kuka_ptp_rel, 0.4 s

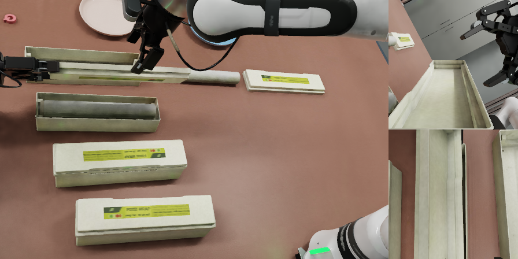R joints 20 24 30 -98 0 132 -44, 455 19 260, -1 29 -96, 100 2 0, 88. L joints 60 68 -71 -137 -58 147 88, 447 178 201, 2 -100 2, -46 1 89, 83. Camera -113 183 892, 48 -36 -80, -17 -93 32

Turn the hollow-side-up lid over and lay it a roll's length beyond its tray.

R: PTP_REL {A1 -0.32, A2 0.03, A3 0.37, A4 -0.02, A5 -0.23, A6 -0.05, A7 0.15}
R: GRIP(89.0)
L: PTP_REL {A1 -3.14, A2 -6.22, A3 3.01, A4 0.82, A5 -7.30, A6 -5.93, A7 -43.81}
L: GRIP(42.9)
